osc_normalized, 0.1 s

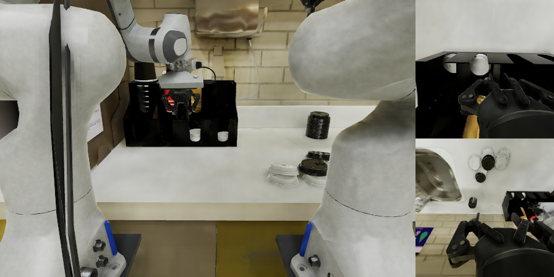R 354 -284 396, 50 2 -87, -2 100 0, 88. L 581 102 99, 19 -1 -98, -2 100 -1, 35. Camera -324 -5 340, 94 1 -34, 1 -100 0

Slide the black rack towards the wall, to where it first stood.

[0.000, 0.000, 0.000, 0.000, 0.000, 0.000, -1.00, -0.015, 0.000, 0.072, 0.000, 0.000, 0.000, 0.19]
